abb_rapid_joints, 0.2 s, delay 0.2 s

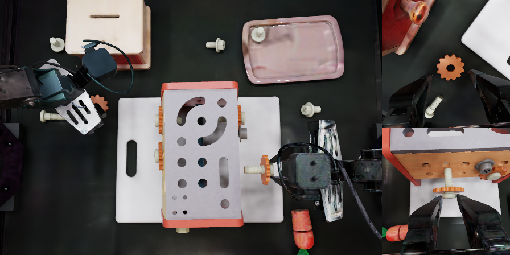R joints 2 -24 54 -1 21 -2, -6 -140 133, -1 63 -78, 100 4 2, 23. L joints 26 -7 50 7 38 -17, 131 226 35, 11 -13 -99, -78 -63 0, 60. Camera 1 4 698, 12 1 -99, 0 -100 -1
T_ROB_R: MoveAbsJ [1.5,-24.3,54.0,-0.6,20.8,-1.6], vmax, fine, tool0;
T_ROB_R: g_MoveTo 22.9;
T_ROB_L: MoveAbsJ [26.4,-6.8,49.6,6.9,38.2,-16.7], vmax, fine, tool0;
T_ROB_L: g_MoveTo 60.1;

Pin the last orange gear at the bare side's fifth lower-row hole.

T_ROB_R: MoveAbsJ [1.1,-22.3,52.5,1.9,20.0,-8.3], vmax, fine, tool0;
T_ROB_R: g_MoveTo 0.0;
T_ROB_L: g_MoveTo 61.2;
